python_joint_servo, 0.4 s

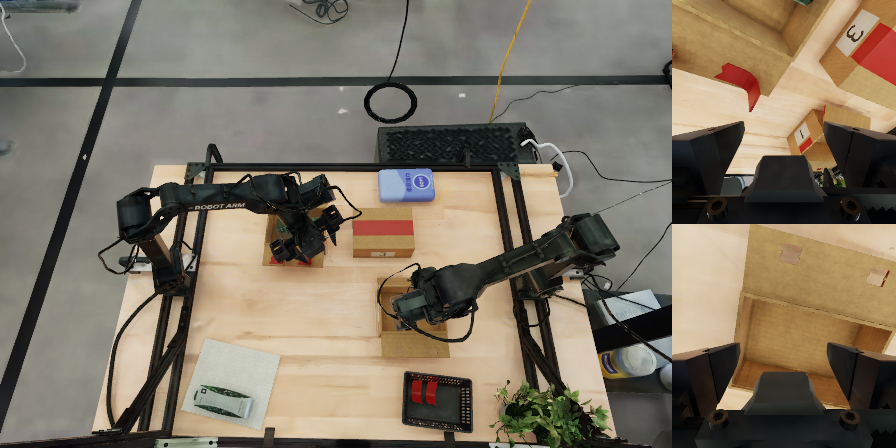R joints 18 97 71 -64 -1 94, -95 -178 107, -1 -2 -100, -24 97 -1, 74. L joints 20 100 75 -48 20 77, 57 80 133, -25 -37 -89, 49 -84 21, 74. Camera -290 16 1059, 41 2 -91, 1 -100 -2
right.servo_j([0.314, 1.697, 1.239, -1.112, -0.024, 1.643])
right.gripper.move(0.074)
left.servo_j([0.351, 1.741, 1.310, -0.841, 0.355, 1.352])
left.gripper.move(0.074)

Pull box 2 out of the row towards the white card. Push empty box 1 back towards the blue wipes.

right.servo_j([0.209, 1.713, 1.194, -1.048, -0.024, 1.747])
right.gripper.move(0.080)
left.servo_j([0.394, 1.829, 1.428, -1.133, 0.066, 1.862])
left.gripper.move(0.080)
